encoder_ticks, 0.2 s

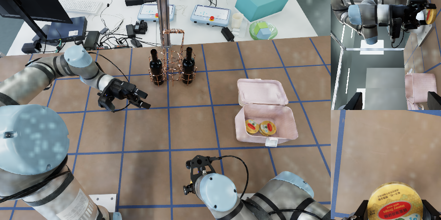R joints 122 -110 148 -129 -91 23, 155 -116 82, 0 0 -100, 17 -98 0, 72. L joints -84 -122 -86 -150 35 -92, 460 74 255, -47 -89 0, 0 0 -100, 88. Camera 183 -16 789, 41 4 -91, -2 -100 -5
3436,798,3733,579,1015,2304,72,1095,655,1068,340,2450,996,88

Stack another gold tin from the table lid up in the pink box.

3437,794,3728,586,1015,2304,32,1095,655,1068,340,2450,996,88
